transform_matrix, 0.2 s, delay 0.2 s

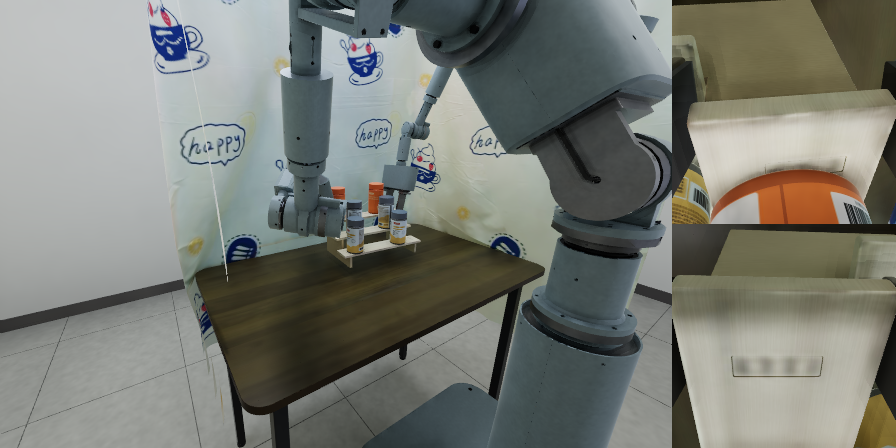R 488 -184 141, -4 19 -98, -100 6 5, 57. L 516 85 138, 9 -34 -94, 99 -9 12, 58. Camera -303 570 430, 81 -51 -30, -54 -84 0
right matrix: -0.067 -0.997 -0.039 0.488 -0.981 0.059 0.187 -0.184 -0.184 0.051 -0.982 0.141; gripper: 0.057
left matrix: 0.127 0.988 0.086 0.516 0.935 -0.090 -0.344 0.085 -0.332 0.124 -0.935 0.138; gripper: 0.058

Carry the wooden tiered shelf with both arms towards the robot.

right matrix: -0.078 -0.996 -0.044 0.493 -0.986 0.071 0.149 -0.207 -0.146 0.055 -0.988 0.141; gripper: 0.038
left matrix: 0.118 0.988 0.095 0.517 0.933 -0.077 -0.352 0.063 -0.340 0.130 -0.931 0.138; gripper: 0.038
